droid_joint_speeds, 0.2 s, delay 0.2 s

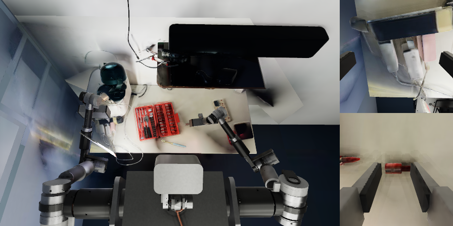R joints 130 -75 -127 -93 28 98 31, 490 -185 31, 33 8 -94, 14 -99 -4, 28. L joints -111 -86 102 -112 -9 130 -16, 473 425 117, 2 1 -100, -1 -100 -1, 82. Camera -21 26 1234, 44 -2 -90, -1 -100 2

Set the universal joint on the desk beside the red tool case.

[0.16, -0.47, -0.29, 0.33, -0.35, -0.26, 0.14, 0.67, 0.00, 0.00, 0.00, 0.00, 0.00, 0.00, 0.00, 0.00]
